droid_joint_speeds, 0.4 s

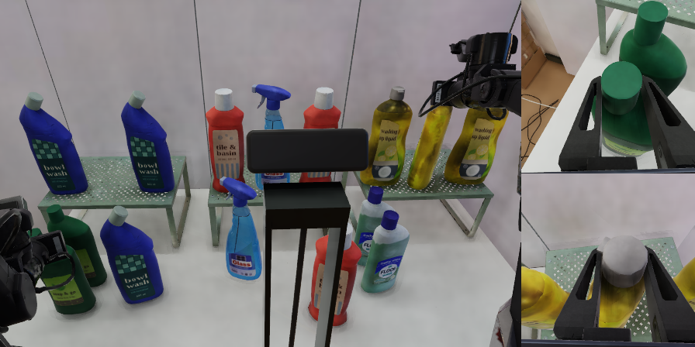R joints -8 117 -108 16 1 0, 532 -411 388, 91 -13 -39, -14 -99 0, 32. L joints 20 86 -6 -58 2 -2, 291 441 210, 86 35 -38, 38 -93 0, 33. Camera -218 42 692, 83 -4 -56, -5 -100 0

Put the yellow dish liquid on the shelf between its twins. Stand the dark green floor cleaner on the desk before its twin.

[0.00, 0.01, 0.10, 0.02, 0.00, 0.00, 1.00, 0.00, 0.06, 0.07, 0.00, 0.00, 0.00, 1.00]
